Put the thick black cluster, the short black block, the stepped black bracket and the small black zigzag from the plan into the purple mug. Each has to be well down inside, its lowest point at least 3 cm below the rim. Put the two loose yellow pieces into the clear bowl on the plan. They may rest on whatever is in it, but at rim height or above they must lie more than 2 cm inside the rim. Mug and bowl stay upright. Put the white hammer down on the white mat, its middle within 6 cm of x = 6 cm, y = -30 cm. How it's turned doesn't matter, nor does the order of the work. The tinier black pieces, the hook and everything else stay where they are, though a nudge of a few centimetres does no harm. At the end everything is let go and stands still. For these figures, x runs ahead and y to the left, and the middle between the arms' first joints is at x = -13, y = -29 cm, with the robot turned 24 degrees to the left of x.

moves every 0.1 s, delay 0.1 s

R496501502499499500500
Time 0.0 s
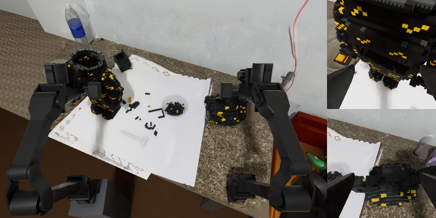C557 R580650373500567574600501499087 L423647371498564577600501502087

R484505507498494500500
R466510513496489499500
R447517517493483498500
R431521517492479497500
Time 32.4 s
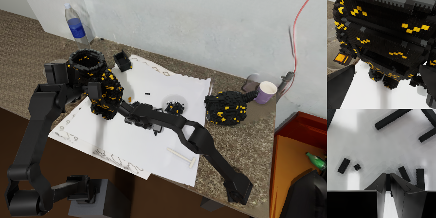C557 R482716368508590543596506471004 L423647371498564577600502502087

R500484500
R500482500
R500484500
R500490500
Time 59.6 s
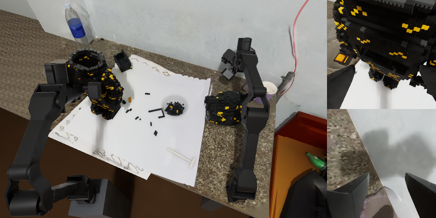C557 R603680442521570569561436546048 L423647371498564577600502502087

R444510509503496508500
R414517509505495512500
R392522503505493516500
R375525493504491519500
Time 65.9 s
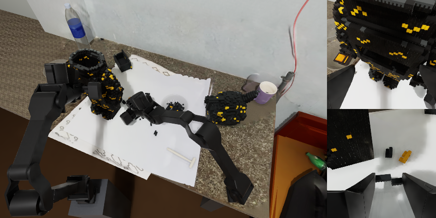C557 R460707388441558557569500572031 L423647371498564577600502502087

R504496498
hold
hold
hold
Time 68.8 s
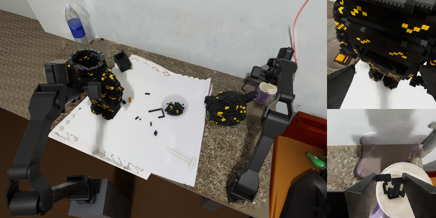C557 R643688418523584549591500458032 L423647371498564577600502502087

R510499494
R502500499
hold
hold
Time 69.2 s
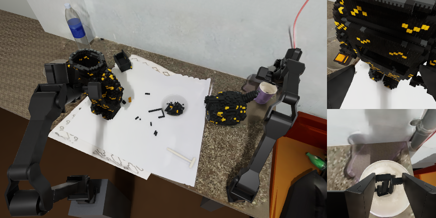C557 R648687415524585547589500455032 L423647371498564577600502502087

hold
hold
R500505501
R500510501499500501500
R501511500
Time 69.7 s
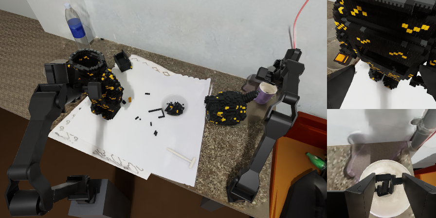C557 R648688415524585547589500455032 L423647371498564577600502502087

R501510500498500501500
R501510500
R501508500
R500507500499501500500
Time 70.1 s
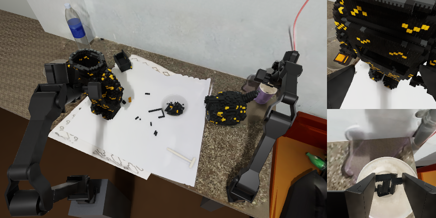C557 R648692416522586545589500455032 L423647371498564577600502502087

R500506501499501501500
R501506501
R501506500499500500500
R501505500
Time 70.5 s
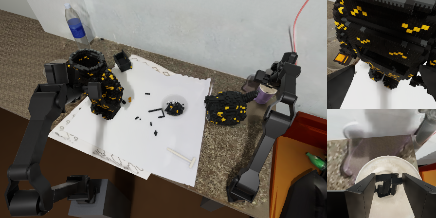C557 R647694416522587544589500455032 L423647371498564577600502502087

R500505500499500500500
R501505500
R501505500499500501500
R501505500
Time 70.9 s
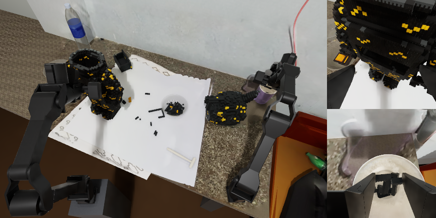C557 R648696416522587543589500455032 L423647371498564577600502502087

R500505500
R501505500499500500500
R501505500
R501505500
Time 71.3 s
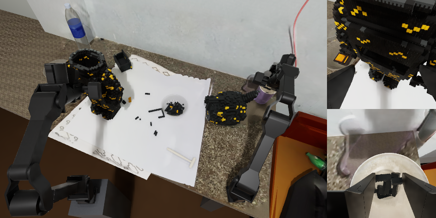C557 R648698416521588542589500455032 L423647371498564577600502502087

R500506500499500501500
R500502500
hold
hold
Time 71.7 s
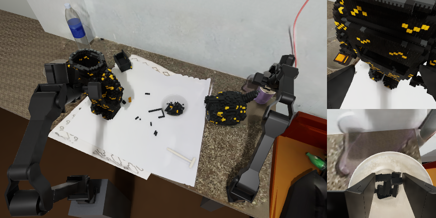C557 R647699416520589542589501455032 L423647371498564577600502502087

hold
R501500499500500500514
R500500500500500500511
R500500500500500500506
hold
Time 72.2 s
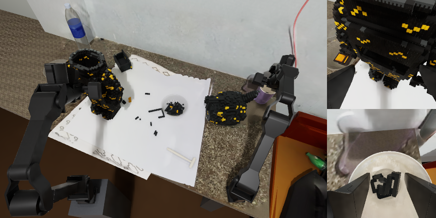C557 R648699416520589542589501455042 L423647371498564577600502502087

hold
hold
hold
hold
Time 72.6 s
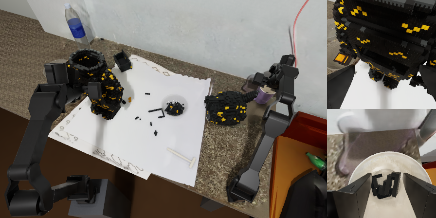C557 R648699416520589542589501455042 L423647371498564577600502502087

R500494499
R500488499501500499500
R500484499503500498500
R500484499503500498500
R500485499502500499500
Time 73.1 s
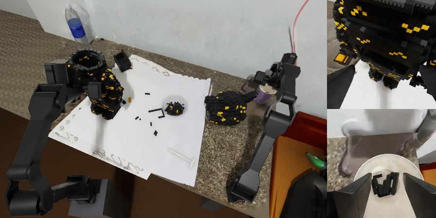C557 R647695416521587544589501455042 L423647371498564577600502502087

R500484500502500499500
R500483499503500498500
R500488499
R498490497
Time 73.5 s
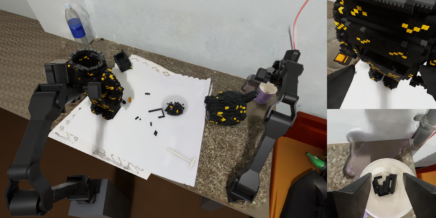C557 R648689416523586546589500455042 L423647371498564577600502502087

R497489494
R497490494
R498494497
hold
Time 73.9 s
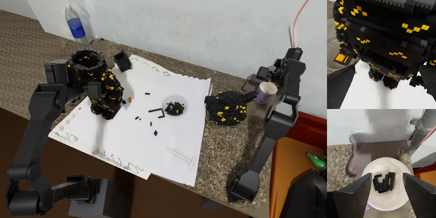C557 R647685414523585547589500455042 L423647371498564577600502502087

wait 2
R497501503500499500500
R484503512501497499500
R468505524503494498500
R449508535504490498500
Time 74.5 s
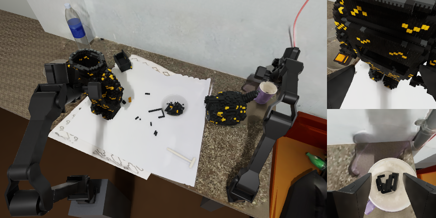C557 R643686417523585548591500458042 L423647371498564577600502502087

R433510542505487497500
R415514545506485497500
R398515544507483497500
R384516539508481498500
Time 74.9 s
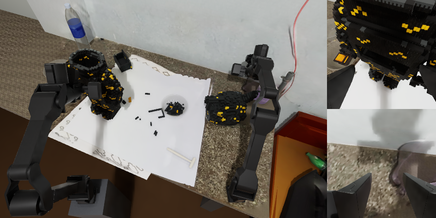C557 R613691433516580558597498476042 L423647371498564577600502502087

R373516530509480499500
R363518518510479500500
R356517504510478501500
R354516490510478501500
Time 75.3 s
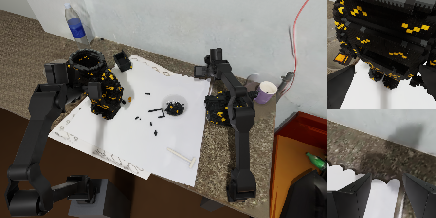C557 R561698443498571570600498504042 L423647371498564577600502502087

R356515476510479502500
R364514462509480503500
R374513452508481505500
R388512446507482505500
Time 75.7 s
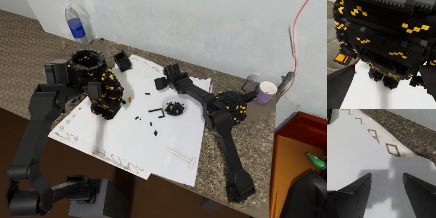C557 R504704432474561575594499533042 L423647371498564577600502502087

R403510443506484505500
R420508445505486504500
R438506452504489504500
R457504464503492503500
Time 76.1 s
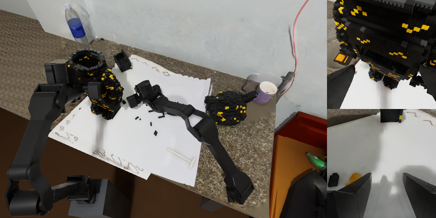C557 R467707410454553572585501553042 L423647371498564577600502502087

R476504478501496502500
R492502492
hold
hold
